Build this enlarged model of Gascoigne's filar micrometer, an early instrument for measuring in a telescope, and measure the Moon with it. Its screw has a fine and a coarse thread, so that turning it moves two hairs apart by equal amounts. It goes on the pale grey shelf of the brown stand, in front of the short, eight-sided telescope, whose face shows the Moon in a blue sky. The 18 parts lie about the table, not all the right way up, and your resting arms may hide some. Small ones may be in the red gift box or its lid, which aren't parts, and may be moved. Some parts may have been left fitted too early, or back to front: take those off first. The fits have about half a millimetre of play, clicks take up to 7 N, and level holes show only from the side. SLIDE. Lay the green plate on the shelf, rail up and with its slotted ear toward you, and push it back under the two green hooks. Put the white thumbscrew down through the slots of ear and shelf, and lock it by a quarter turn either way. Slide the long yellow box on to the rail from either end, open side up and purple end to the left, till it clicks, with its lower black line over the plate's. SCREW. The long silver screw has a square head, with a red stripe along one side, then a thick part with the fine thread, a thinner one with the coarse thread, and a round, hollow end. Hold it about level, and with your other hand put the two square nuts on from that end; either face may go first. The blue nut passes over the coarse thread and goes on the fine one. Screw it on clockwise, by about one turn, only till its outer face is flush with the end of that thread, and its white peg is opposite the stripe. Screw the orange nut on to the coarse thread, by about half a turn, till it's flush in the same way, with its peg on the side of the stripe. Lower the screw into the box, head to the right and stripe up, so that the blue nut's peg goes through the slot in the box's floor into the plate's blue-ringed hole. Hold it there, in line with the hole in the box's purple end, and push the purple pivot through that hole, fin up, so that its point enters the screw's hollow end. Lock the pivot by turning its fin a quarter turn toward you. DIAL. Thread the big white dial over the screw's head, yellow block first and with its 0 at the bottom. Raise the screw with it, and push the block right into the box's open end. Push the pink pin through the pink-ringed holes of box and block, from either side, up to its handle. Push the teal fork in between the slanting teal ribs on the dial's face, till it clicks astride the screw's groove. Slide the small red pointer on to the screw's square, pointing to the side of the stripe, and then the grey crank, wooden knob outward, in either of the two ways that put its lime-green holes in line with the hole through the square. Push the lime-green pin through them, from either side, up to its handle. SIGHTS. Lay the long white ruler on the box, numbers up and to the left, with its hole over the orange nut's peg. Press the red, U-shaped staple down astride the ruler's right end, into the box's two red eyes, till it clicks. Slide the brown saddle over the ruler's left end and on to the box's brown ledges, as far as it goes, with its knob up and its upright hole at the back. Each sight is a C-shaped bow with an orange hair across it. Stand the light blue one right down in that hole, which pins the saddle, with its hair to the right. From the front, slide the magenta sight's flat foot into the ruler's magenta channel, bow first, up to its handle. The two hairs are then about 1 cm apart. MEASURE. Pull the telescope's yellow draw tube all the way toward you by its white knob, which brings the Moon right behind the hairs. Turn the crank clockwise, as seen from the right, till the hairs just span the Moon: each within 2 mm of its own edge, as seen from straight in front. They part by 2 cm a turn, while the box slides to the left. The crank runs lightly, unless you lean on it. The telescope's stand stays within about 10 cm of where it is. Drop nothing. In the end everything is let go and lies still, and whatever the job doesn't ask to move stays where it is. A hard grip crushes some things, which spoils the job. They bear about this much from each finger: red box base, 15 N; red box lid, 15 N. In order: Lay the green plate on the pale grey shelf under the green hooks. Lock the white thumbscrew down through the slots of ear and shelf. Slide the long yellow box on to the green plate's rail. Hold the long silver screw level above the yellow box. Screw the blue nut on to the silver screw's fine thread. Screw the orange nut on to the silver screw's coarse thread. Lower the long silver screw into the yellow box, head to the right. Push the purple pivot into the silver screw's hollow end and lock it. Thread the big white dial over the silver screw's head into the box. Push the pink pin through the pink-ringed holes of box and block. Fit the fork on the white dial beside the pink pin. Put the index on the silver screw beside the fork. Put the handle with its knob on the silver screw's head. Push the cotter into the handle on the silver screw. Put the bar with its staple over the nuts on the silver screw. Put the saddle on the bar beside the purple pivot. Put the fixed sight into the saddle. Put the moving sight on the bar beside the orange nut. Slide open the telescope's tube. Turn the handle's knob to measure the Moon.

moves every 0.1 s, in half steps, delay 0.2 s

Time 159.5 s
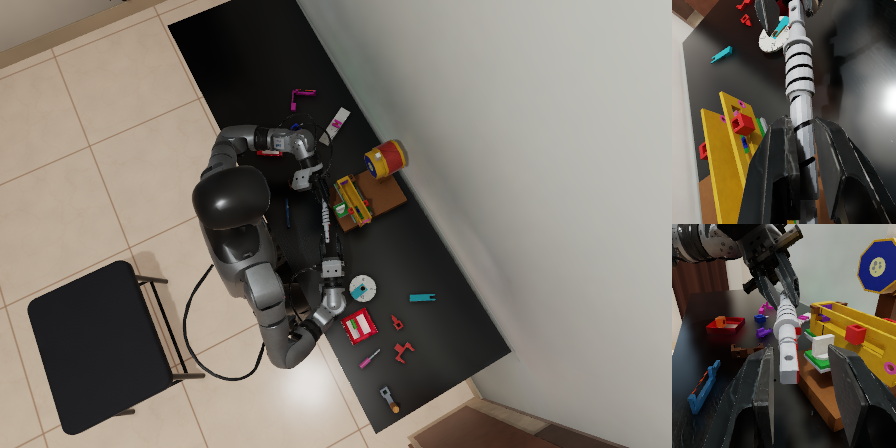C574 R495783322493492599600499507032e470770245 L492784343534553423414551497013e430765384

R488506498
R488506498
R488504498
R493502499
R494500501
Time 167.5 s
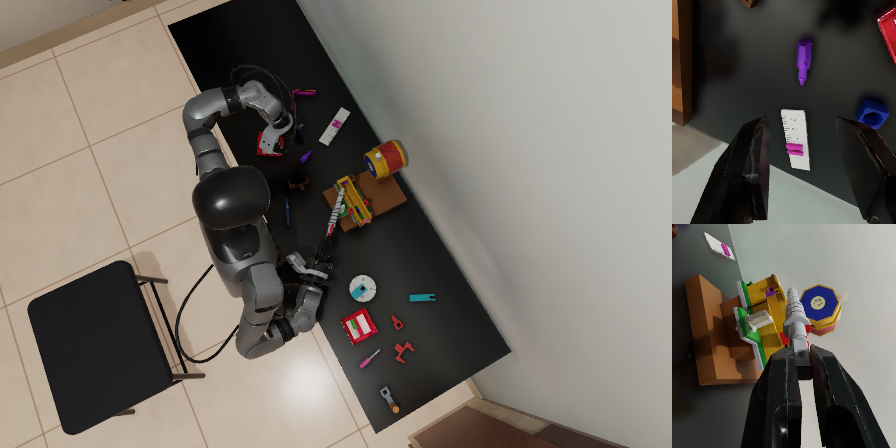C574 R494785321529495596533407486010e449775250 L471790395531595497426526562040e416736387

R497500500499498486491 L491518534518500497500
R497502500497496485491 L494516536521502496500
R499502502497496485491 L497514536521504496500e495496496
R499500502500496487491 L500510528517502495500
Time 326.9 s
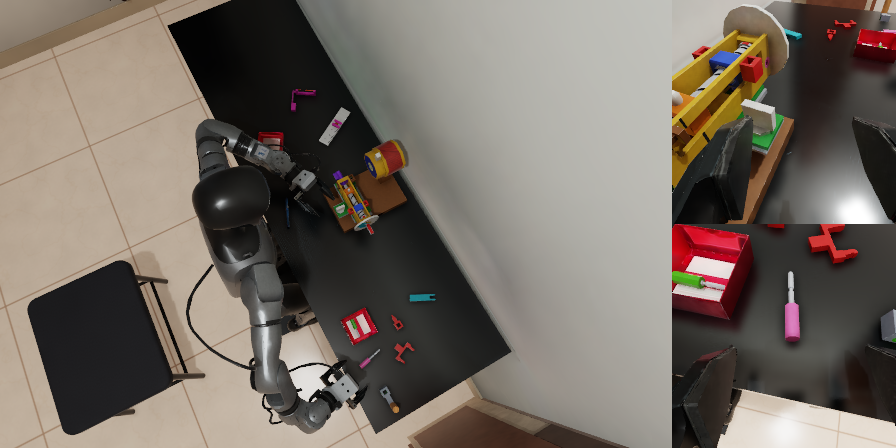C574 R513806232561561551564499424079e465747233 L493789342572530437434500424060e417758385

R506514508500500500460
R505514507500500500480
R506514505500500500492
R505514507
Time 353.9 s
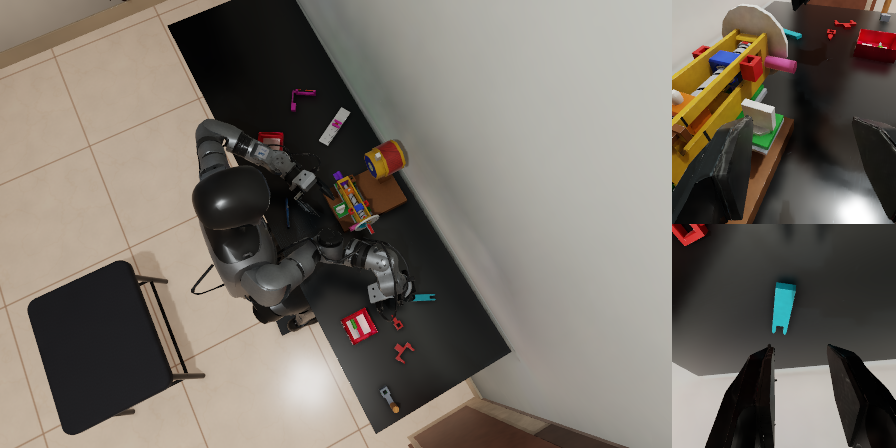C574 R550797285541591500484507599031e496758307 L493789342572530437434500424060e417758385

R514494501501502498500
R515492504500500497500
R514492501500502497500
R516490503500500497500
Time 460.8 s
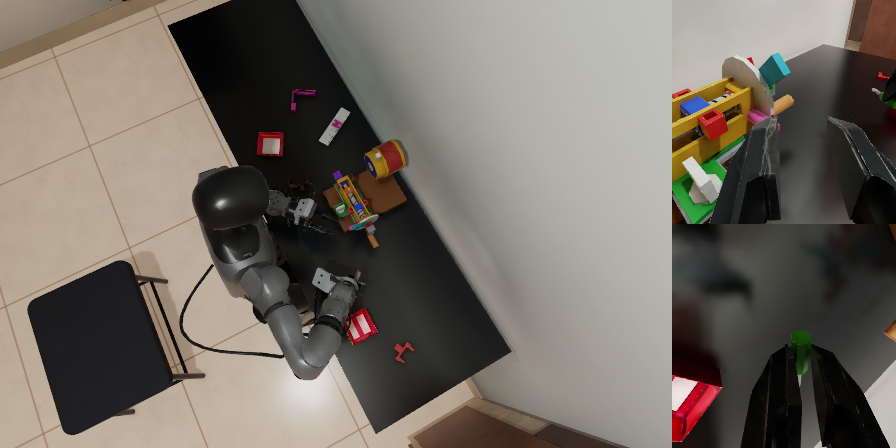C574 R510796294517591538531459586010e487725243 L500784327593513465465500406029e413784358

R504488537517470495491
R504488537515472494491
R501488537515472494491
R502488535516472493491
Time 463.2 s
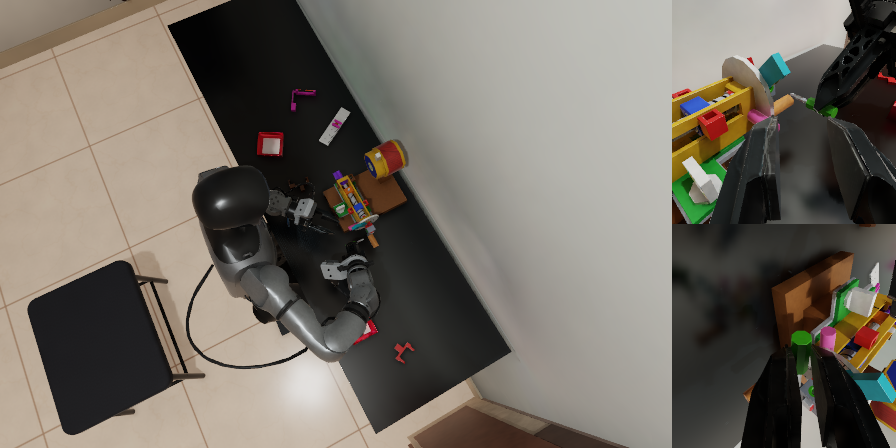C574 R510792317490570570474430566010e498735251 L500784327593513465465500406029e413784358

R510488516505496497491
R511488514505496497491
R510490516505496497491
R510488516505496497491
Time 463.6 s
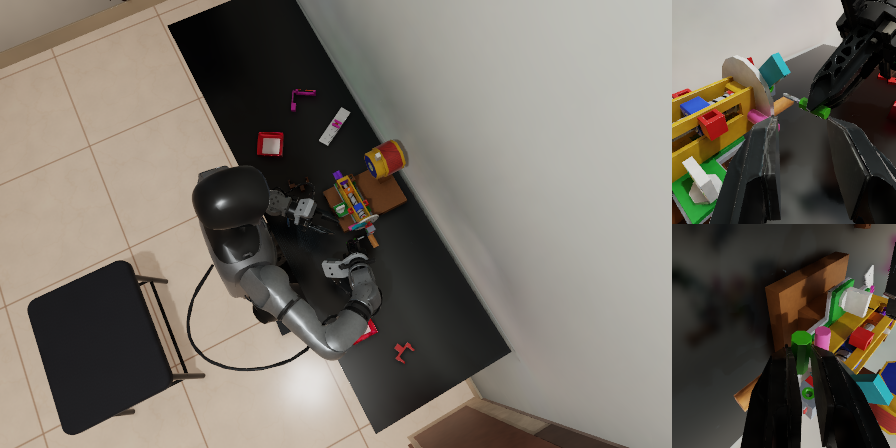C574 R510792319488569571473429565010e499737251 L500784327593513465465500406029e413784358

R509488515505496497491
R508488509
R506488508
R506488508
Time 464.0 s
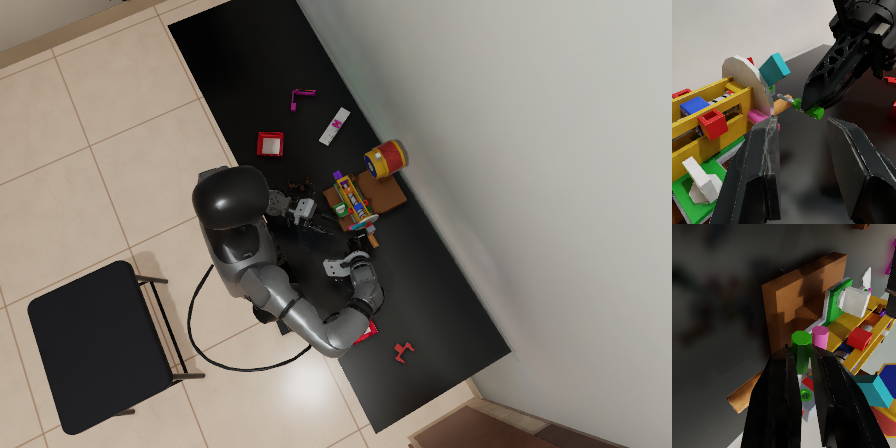C574 R510792320487569572471428563010e500738252 L500784327593513465465500406029e413784358

R508488506
R506490505
R503494503
R500496503
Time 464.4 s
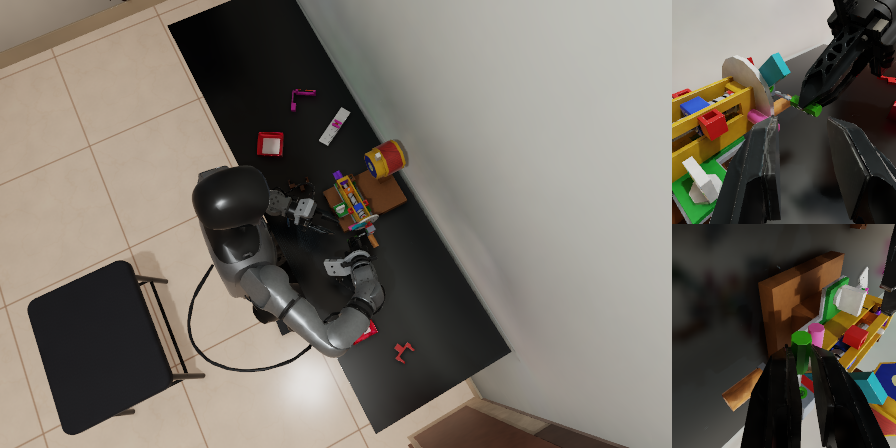C574 R511791321487568572470428562010e500738253 L500784327593513465465500406029e413784358

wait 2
R503498503
R505500504
R506500502499502502491
R504502501
hold
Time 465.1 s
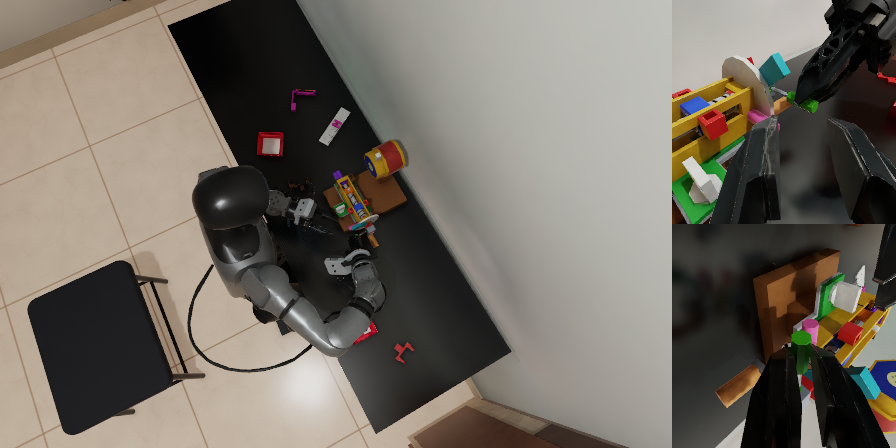C574 R511790322487567573469427562010e500738253 L500784327593513465465500406029e413784358

R502502501
hold
hold
R502502501
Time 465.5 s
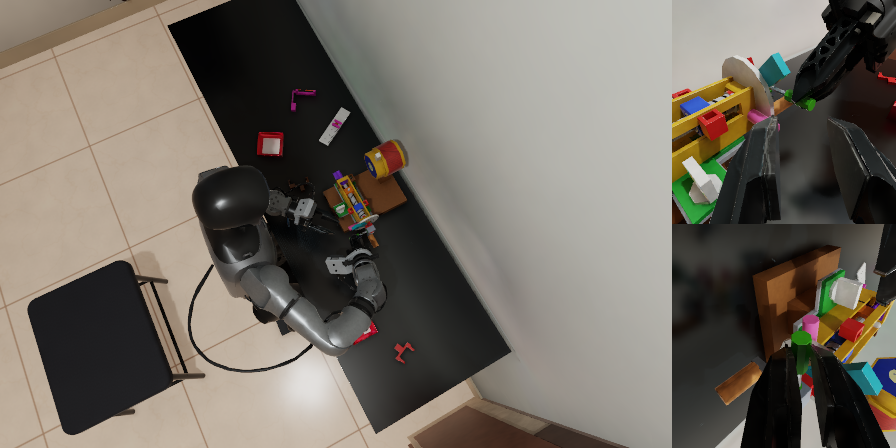C574 R512790322487567573470427562010e501738253 L500784327593513465465500406029e413784358

R503502503
R507502504
R507502504
R507500504
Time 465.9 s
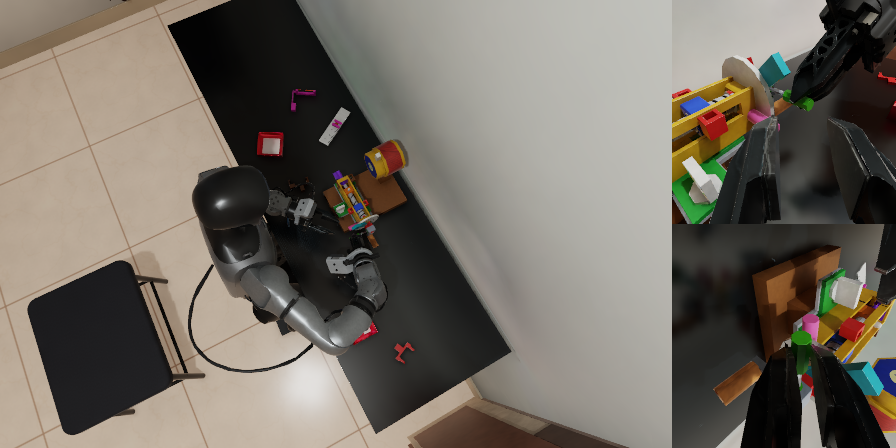C574 R512790322487568573470427562010e501738254 L500784327593513465465500406029e413784358

R507500504
R509500505
R509498505
R509498505
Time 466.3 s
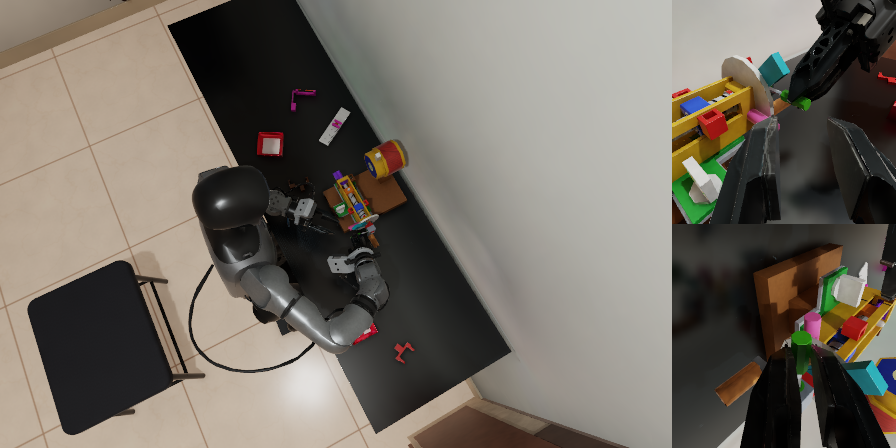C574 R513791322486568572470428562010e501738255 L500784327593513465465500406029e413784358

R509498505
R509498505
R507496504
R507496504
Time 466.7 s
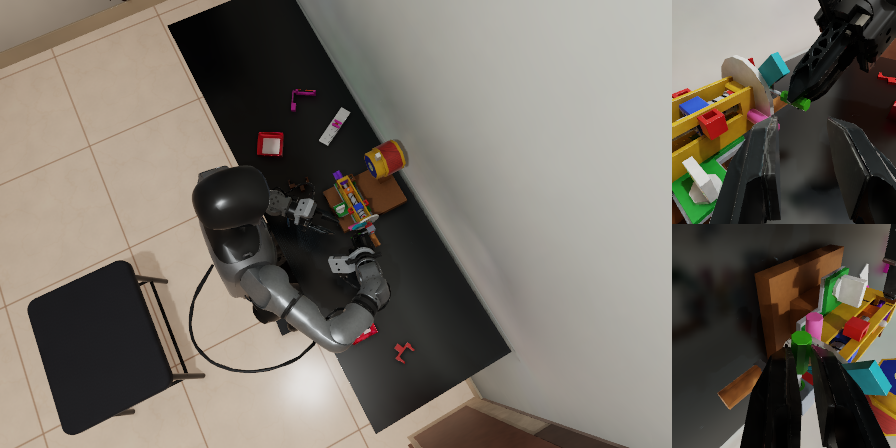C574 R513791322485568572471428563010e502739255 L500784327593513465465500406029e413784358

R507496504
R506498505
R506498505
R503498503
R494500498
R494500498
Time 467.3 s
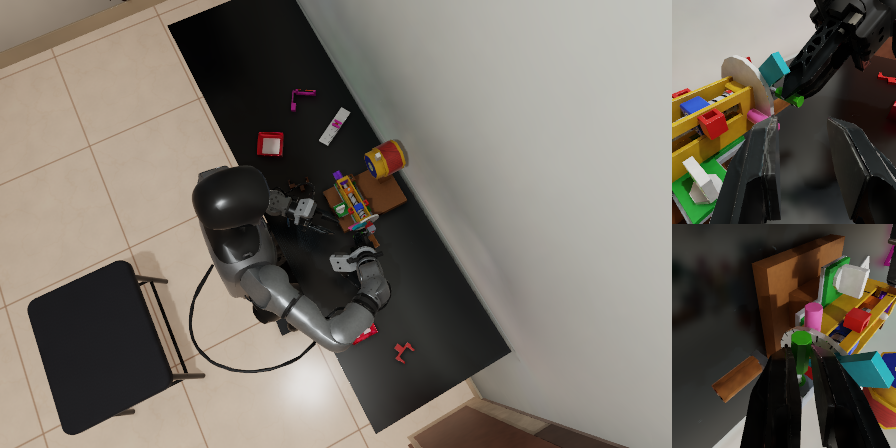C574 R515791323488568573471428562010e502739255 L500784327593513465465500406029e413784358

R495500496
R497500497
hold
hold
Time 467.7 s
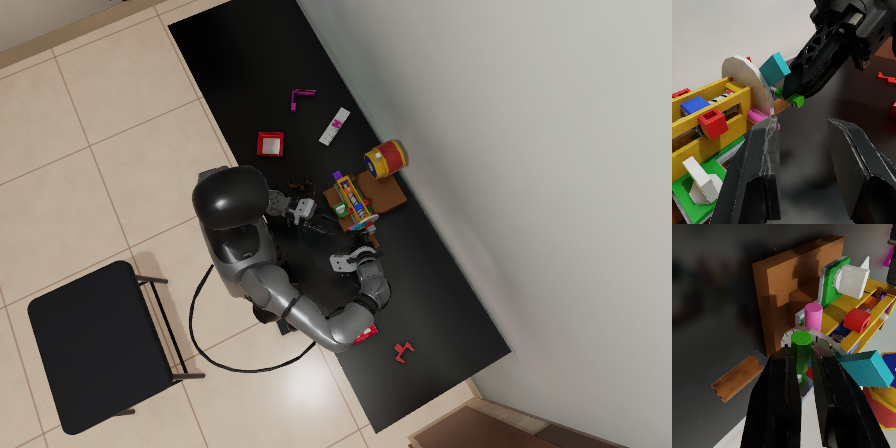C574 R515791323487568573471428562010e502739255 L500784327593513465465500406029e413784358

hold
R503500500
R507500501
R510500500500500497490
R506502502
R507502504
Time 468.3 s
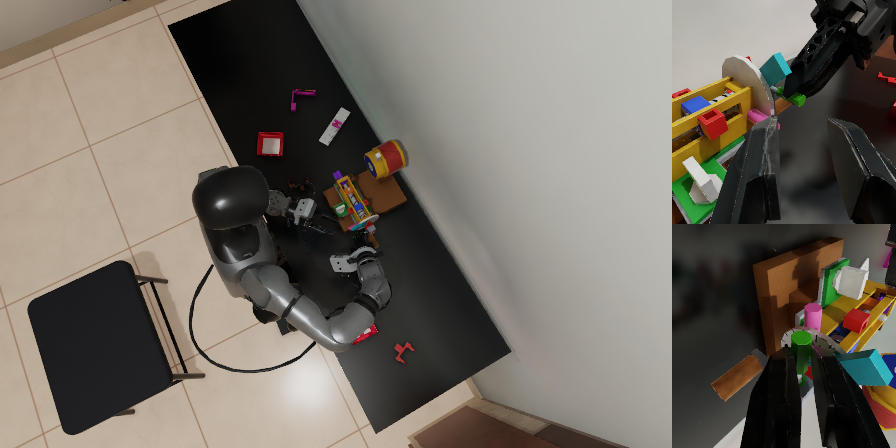C574 R515790323487568572471428563010e502739255 L500784327593513465465500406029e413784358

R512500504
R513500506
R512500507
R515500507
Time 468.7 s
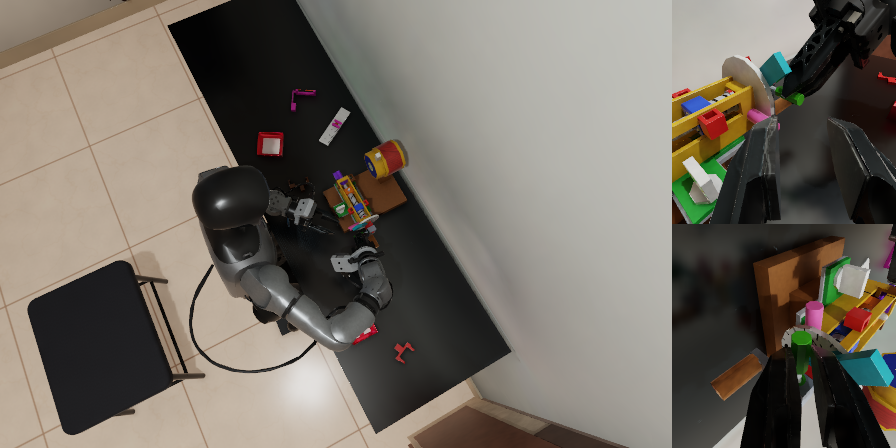C574 R515791323486568572470428562010e502739256 L500784327593513465465500406029e413784358

R515500507
R515500507
R513498506
R512500504
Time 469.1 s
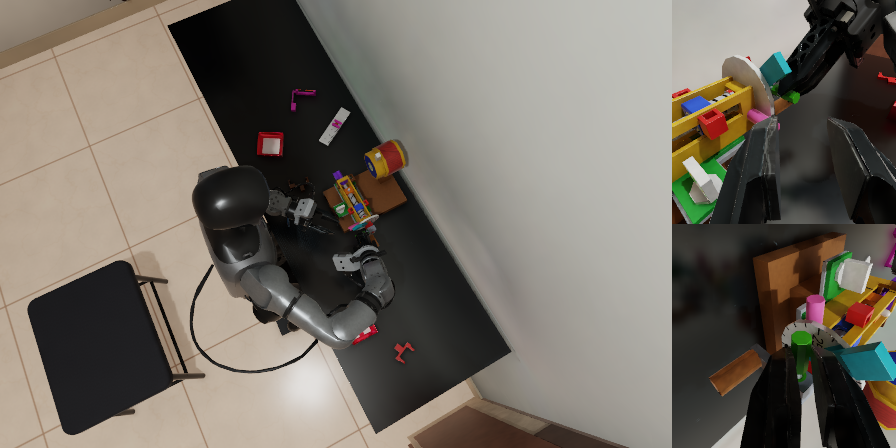C574 R516791324486568572470428563010e503739257 L500784327593513465465500406029e413784358

R509498505
R509498505
R509498505
R509498505
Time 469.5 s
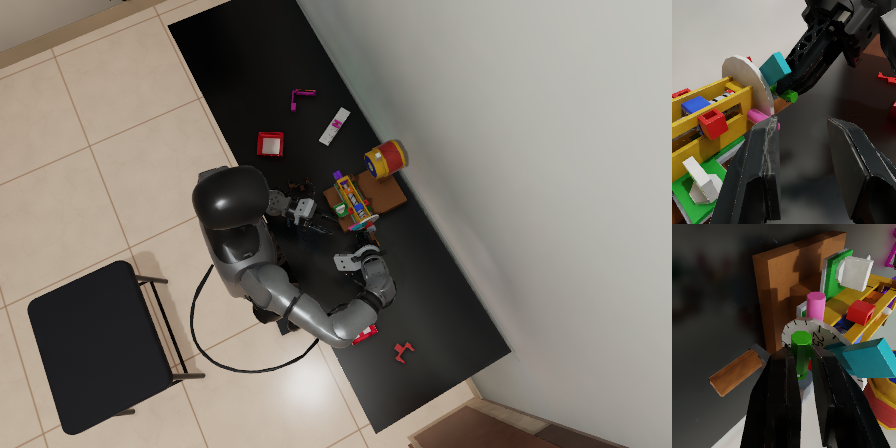C574 R517791324486568572470428562010e503739258 L500784327593513465465500406029e413784358

R507500504
R507498504
R506498502
R504498501
hold
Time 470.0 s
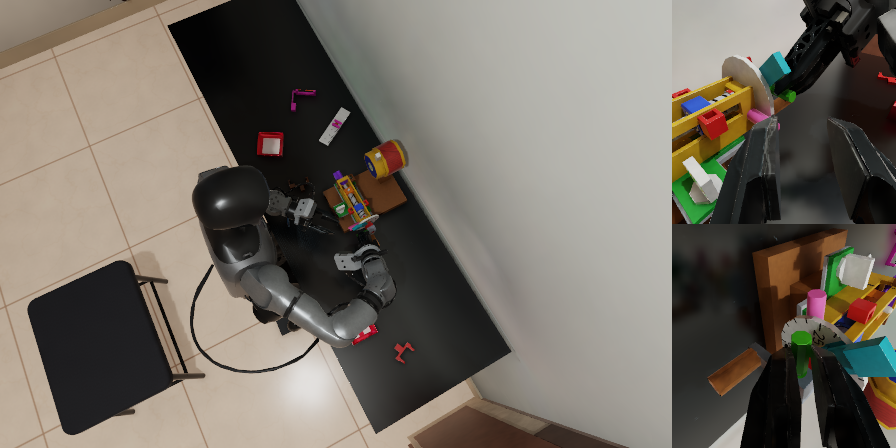C574 R517791324487568572470428562010e503739258 L500784327593513465465500406029e413784358

hold
hold
R498500499503500500514
R498500499503500500510
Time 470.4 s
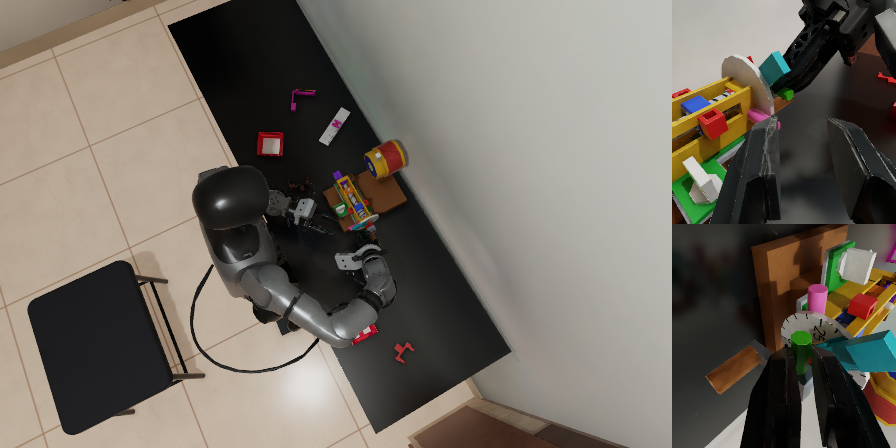C574 R518791325488568572470428562010e503739258 L500784327593513465465500406029e413784358

R498500499500500500507
R491510492
R492510494
R493506496
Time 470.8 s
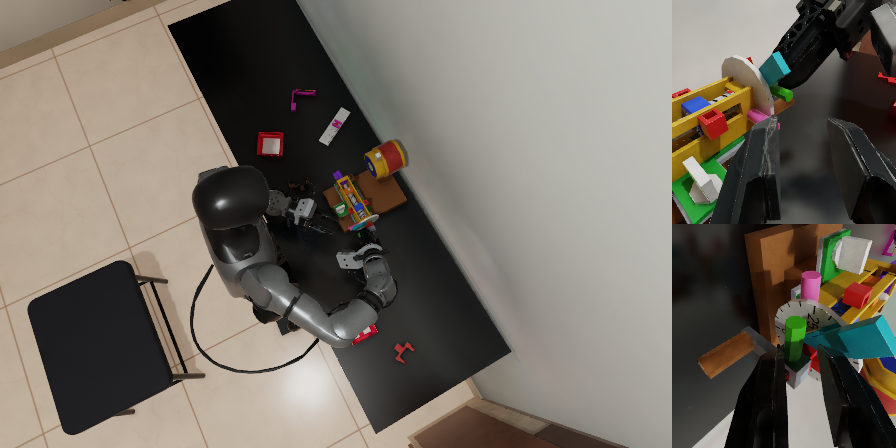C574 R519790325489567573469428562020e503739258 L500784327593513465465500406029e413784358

R494504498
R496504499
hold
hold
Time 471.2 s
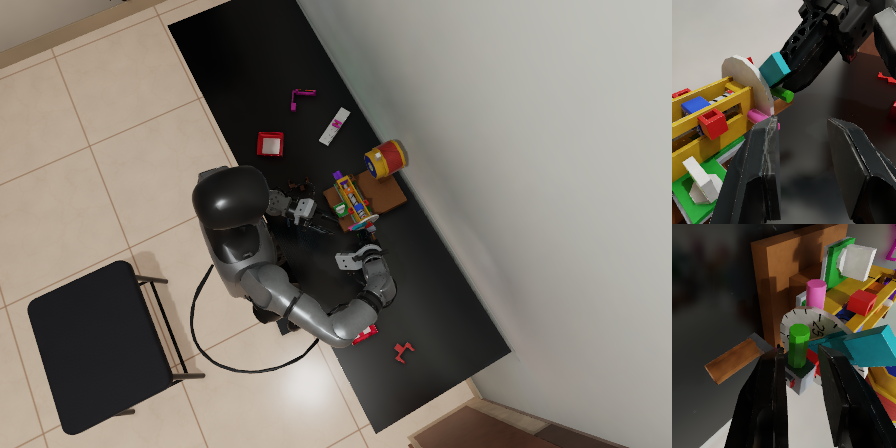C574 R519790325489568573469428562020e503739258 L500784327593513465465500406029e413784358

hold
hold
R502492491 L500498513499496504521
R504484483 L499494523498490509521
R503476477 L498490532497486510512
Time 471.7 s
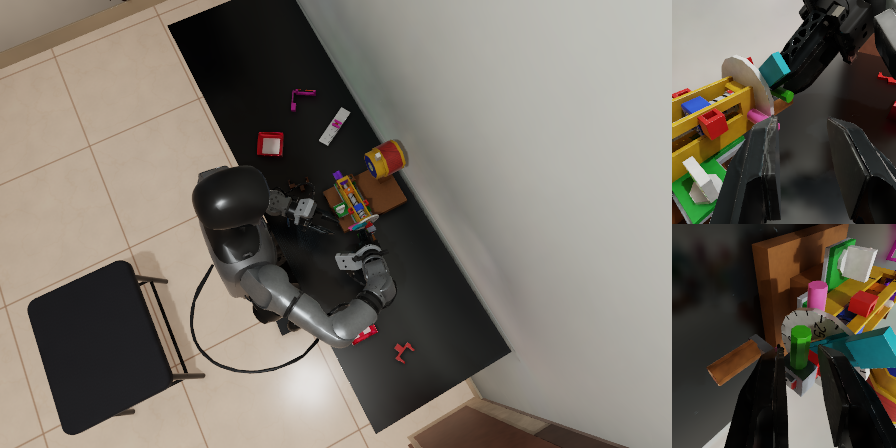C574 R519790324489568573470428562020e503739257 L500784327593513465465500406033e413784358

R502472478 L496492533497486510500
R504470480 L496492533495486509500
R503476484 L497492526496488507500
R505486484497504500500 L497492526496488507500
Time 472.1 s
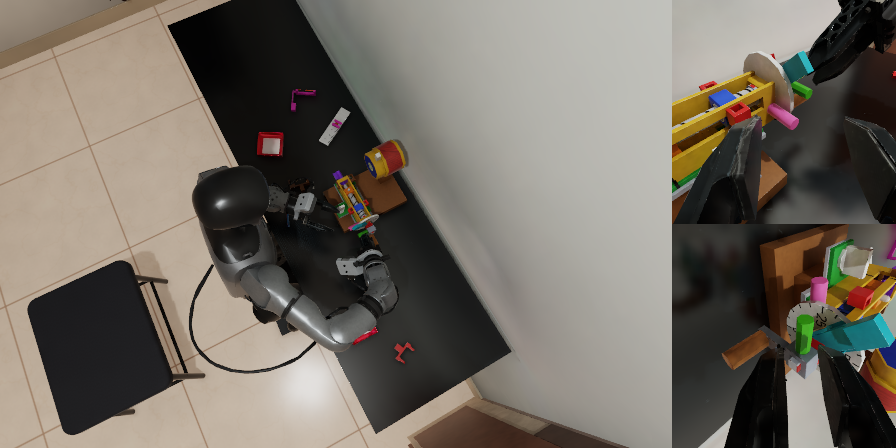C574 R519788320489568572470429563020e502737255 L500783332594518472472497404049e413784358

R509494479494510498500 L497492529495486509500
R511500473490512497500 L498492534496484512500e510500510
R511504473490512497500 L497490536496484512500e513500513
R509506474491514498500 L495492535497486510500
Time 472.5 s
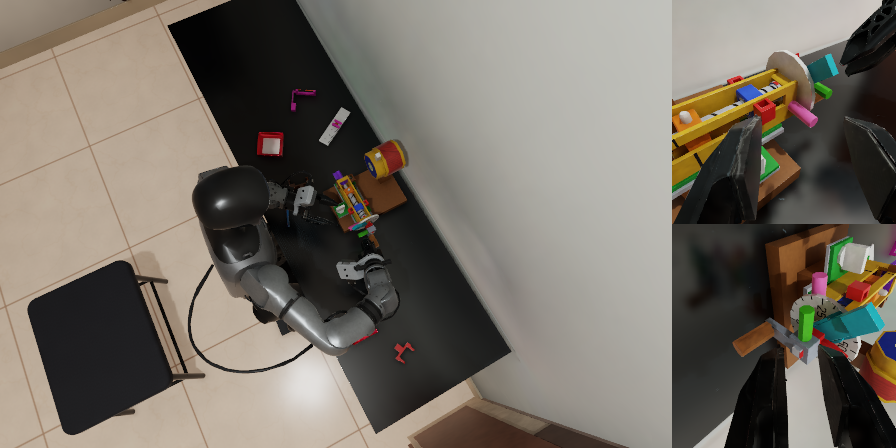C574 R520786316491570571472430566020e500734253 L500782337595522479480494402049e413784358

R507504482494510498500 L494492521495492506500
R508504481494510498500 L495480516496492502500
R508508478491510498500 L496474520495490503500
R510508472490514500500 L495472525495488503500
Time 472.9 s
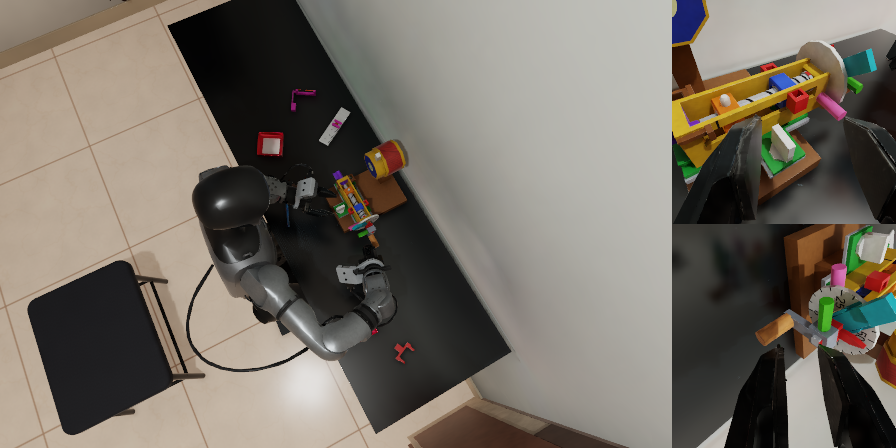C574 R521786312497574567475434571020e498732251 L499782343595530488490491401049e416782363

R511510470488516498500 L495474525493488505500
R511510470490516497500 L494476526493486505500
R508506481494510498500 L497478516496492502500
R508506481493510499500 L495482516496492502500
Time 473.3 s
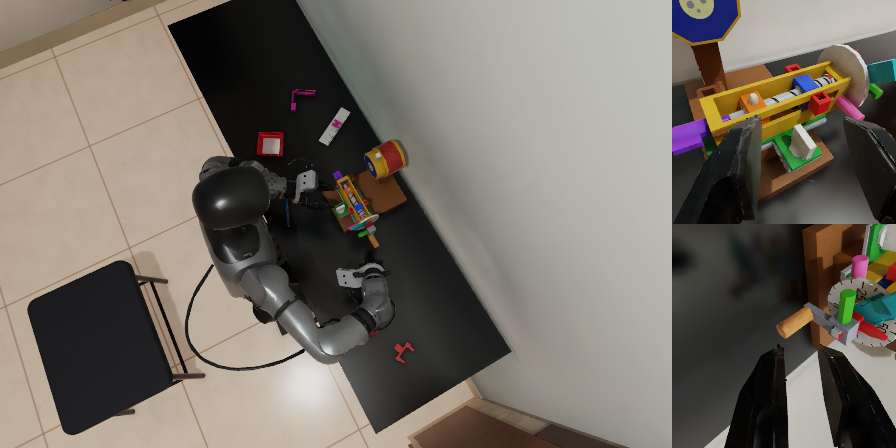C574 R523788308502577563480438576020e497731249 L499780348594534495498489401049e418779370

R509508476491512498500 L497478523496490502500
R511510470488516498500 L496478530498486506500
R510510469488516498500 L496478530498486506500
R510510469488514498500 L495484532496486507500
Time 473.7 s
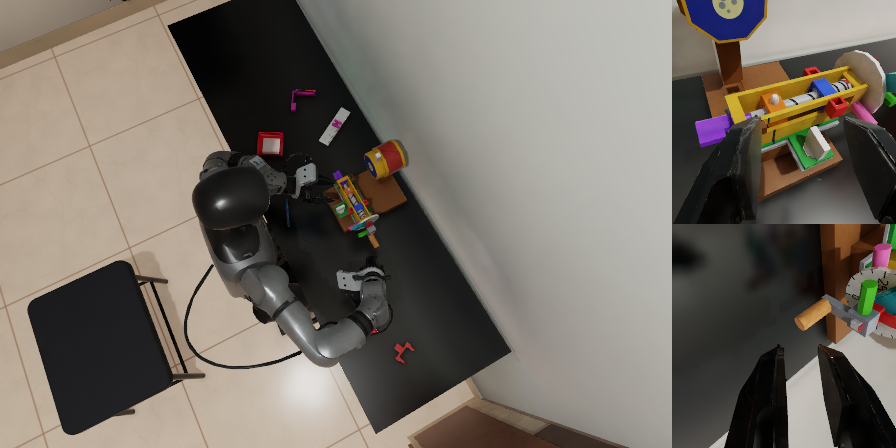C574 R524789304507580559485442580020e495730248 L498779352593538500506487401049e419777372

R508508478491510498500 L497490526498490506500
R508508478491510498500 L499492530498488506500
R509508474491512498500 L499494536498484509500
R511510468490516497500 L500494544497482510500
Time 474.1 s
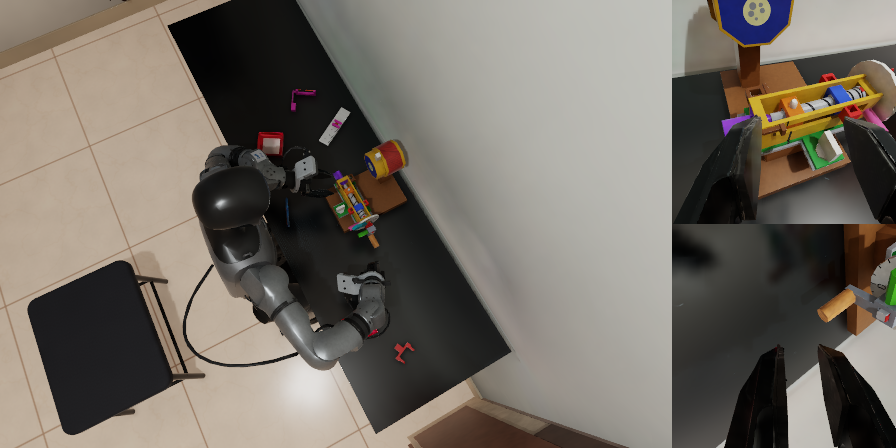C574 R525790300512583554490447584020e493729246 L497776356591542505512485402049e422775376

R512512466490516497500 L497496544497482510500
R511512468488516498500 L497496544495480509500
R511510468488516498500 L499498546495480509500e501474521
R511510468488516498500 L500502544495480509500e499472520
